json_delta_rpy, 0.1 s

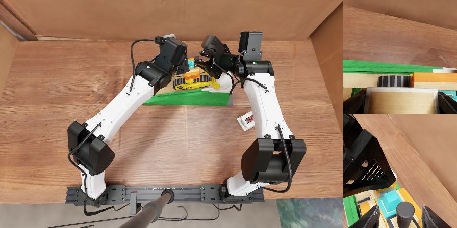R 465 -140 258, 50 71 -49, 86 -48 18, 36. L 480 -54 224, 69 -23 -68, -2 -95 31, 63. Camera 53 -33 850, 33 0 -95, -1 -100 0

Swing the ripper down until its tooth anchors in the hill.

{"right": {"position": {"x": 1.9, "y": 1.8, "z": -0.5}, "rotation": {"roll": -0.1, "pitch": -0.2, "yaw": 0.0}}, "left": {"grip": 0.25}}
